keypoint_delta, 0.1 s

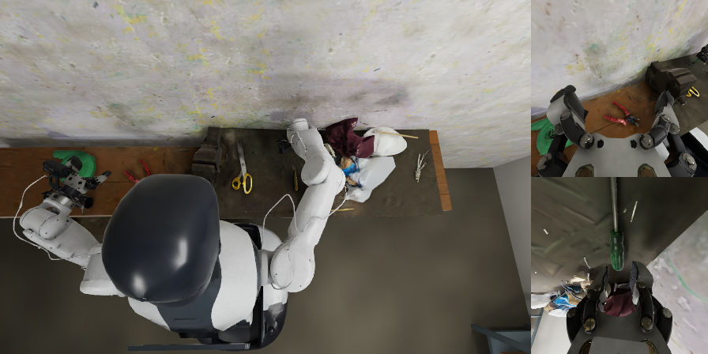R 197 1193 479, 21 96 20, -20 -16 97, 38. L -630 889 271, 36 26 90, 93 -1 -37, 120. Camera 1242, 0 97 24, 100 0 0

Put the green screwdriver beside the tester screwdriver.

R500500501502501495500500504
